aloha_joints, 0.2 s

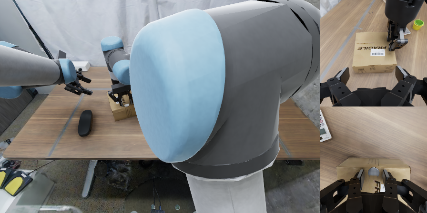R joints -152 -57 84 -117 -90 186, 536 191 108, 1 0 -100, -38 92 0, 35. L joints -166 -74 110 -133 -135 79, 551 344 192, 25 -66 -71, -93 -36 0, 85. Camera 10 24 622, 69 0 -72, -1 -100 -1
[-2.902, -1.290, 1.916, -2.326, -2.349, 1.385, 1.00, -2.646, -0.997, 1.470, -2.050, -1.574, 3.245, 0.42]

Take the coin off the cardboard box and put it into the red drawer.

[-2.902, -1.290, 1.916, -2.326, -2.349, 1.385, 1.00, -2.645, -0.990, 1.474, -2.054, -1.574, 3.246, 0.42]
